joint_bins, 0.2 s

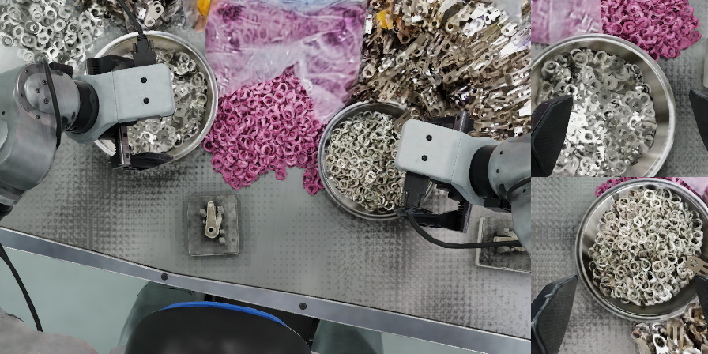R joints -32 -68 31 -13 24 28 64, 248 -147 61, 6 55 -83, 99 -12 -2, 79. L joints -33 58 -21 -19 -10 49 -70, 273 122 60, 15 -56 -81, -97 -25 0, 80. Camera 90 -15 954, 15 2 -99, 13 -99 0

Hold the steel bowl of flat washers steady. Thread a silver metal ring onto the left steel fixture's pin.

116 142 135 126 126 149 120 255 117 125 120 149 134 122 125 253
